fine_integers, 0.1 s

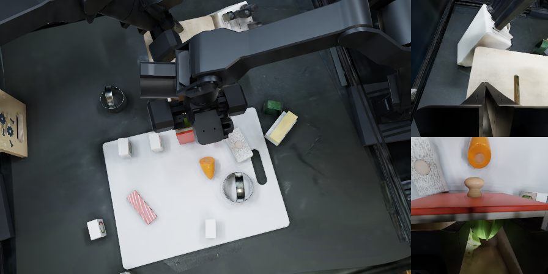R 75 -36 57, -7 14 -99, -2 99 14, 42. L 257 -48 123, 4 -61 -79, -99 -12 4, 0. Camera -119 -11 704, 23 -6 -97, -25 -97 0
7507,-3623,5711,360,-30668,-2156,4174,25684,-4775,12325,19622,-17156,6256,0

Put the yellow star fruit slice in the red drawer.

7506,-3730,5543,260,-30666,-2052,3735,25410,-4801,11545,19705,-17246,5829,0
